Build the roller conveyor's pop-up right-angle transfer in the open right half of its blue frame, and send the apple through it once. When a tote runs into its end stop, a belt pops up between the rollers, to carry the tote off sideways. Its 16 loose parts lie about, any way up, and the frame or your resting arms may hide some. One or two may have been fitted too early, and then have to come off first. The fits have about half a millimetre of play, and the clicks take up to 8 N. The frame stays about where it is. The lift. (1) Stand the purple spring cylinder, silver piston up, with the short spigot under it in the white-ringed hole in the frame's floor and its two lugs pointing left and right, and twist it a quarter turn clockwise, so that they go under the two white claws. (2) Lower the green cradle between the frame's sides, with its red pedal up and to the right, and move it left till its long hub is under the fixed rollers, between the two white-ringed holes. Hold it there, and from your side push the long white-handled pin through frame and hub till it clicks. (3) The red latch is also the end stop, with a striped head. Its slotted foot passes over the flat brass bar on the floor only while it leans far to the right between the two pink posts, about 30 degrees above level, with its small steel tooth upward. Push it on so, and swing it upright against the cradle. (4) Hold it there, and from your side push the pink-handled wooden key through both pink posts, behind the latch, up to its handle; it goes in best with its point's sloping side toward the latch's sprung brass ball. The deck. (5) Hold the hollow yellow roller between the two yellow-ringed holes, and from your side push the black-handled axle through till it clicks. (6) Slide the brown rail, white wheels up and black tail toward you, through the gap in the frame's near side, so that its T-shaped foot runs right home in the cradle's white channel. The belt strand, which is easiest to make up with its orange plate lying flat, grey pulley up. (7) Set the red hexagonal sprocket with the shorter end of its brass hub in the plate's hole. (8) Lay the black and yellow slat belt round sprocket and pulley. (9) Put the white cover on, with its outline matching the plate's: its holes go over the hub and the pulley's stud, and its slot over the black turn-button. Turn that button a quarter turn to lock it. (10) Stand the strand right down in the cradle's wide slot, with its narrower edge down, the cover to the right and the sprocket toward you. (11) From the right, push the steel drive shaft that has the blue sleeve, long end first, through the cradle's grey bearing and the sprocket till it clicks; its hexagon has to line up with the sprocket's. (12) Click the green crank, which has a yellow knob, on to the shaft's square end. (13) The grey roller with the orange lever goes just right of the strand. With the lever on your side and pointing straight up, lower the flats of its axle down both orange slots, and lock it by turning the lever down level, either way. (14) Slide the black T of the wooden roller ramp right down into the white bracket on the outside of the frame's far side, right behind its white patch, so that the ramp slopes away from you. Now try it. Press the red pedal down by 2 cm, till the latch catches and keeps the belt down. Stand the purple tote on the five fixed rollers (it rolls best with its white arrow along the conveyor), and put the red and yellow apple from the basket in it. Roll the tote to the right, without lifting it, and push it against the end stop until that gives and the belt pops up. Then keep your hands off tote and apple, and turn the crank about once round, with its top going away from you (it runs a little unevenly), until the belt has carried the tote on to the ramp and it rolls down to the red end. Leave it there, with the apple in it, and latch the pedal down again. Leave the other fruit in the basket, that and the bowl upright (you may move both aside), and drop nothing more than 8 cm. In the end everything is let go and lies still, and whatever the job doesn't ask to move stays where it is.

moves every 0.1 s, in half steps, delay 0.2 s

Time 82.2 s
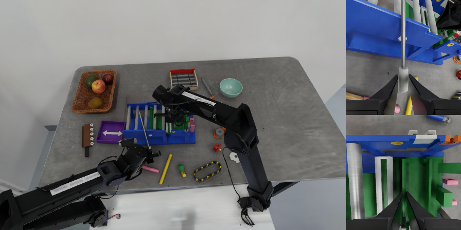C556 R501693371500597525600499504005 L476691335529568568591458503014

L499500516
L499498516
L499498518
L499498518
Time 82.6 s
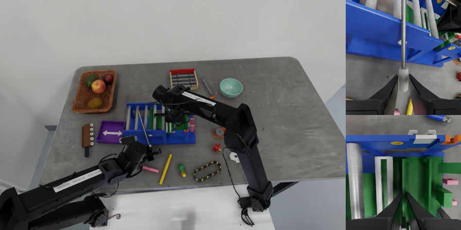C556 R501693371500597525600499504005 L476691337530568567591458503014

L497498518
L497498518
L497498518
L496496520
